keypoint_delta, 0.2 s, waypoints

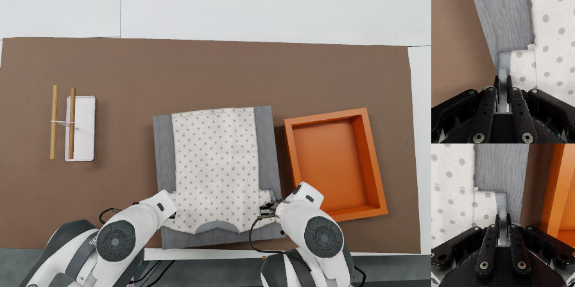R 203 781 -131, 0 100 1, 99 0 14, 12. L -173 781 -138, 0 100 1, 99 0 -17, 12. Camera 884, 1 100 9, 100 -1 0

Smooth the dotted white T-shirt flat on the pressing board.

R481467504511500498488500494 L519465504487500499511500495
